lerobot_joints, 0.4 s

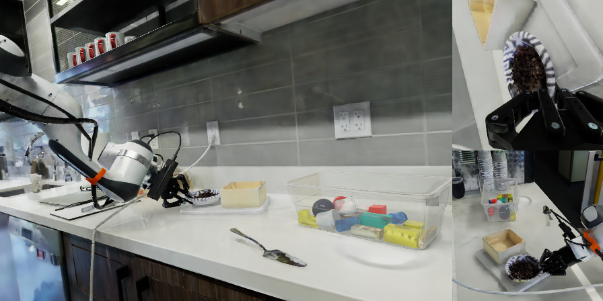R joints 63 58 -51 -99 -42 175 12, 751 231 32, 75 -28 -60, -56 21 -80, 13. Camera 16 -514 266, 79 61 -6, 60 -79 -9
{"j1.pos": 62.5, "j2.pos": 58.4, "j3.pos": -51.0, "j4.pos": -99.4, "j5.pos": -41.6, "j6.pos": 175.0, "j7.pos": 12.3, "grip.pos": 14}

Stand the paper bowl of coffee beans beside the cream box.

{"j1.pos": 65.4, "j2.pos": 56.5, "j3.pos": -52.6, "j4.pos": -102.5, "j5.pos": -42.3, "j6.pos": 175.1, "j7.pos": 13.0, "grip.pos": 33}
